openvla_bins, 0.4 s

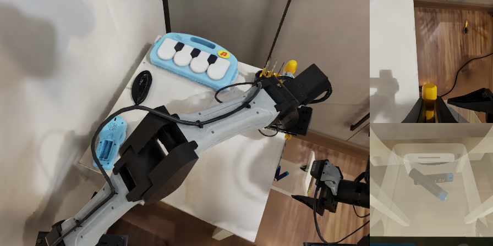R 316 163 750, -72 -5 69, 42 -82 38, 83. L 272 5 708, 47 22 86, 83 21 -51, 10. Camera 709, -2 -43 -90

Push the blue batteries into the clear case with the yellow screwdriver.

131 135 123 129 130 131 198 119 124 124 129 129 127 0
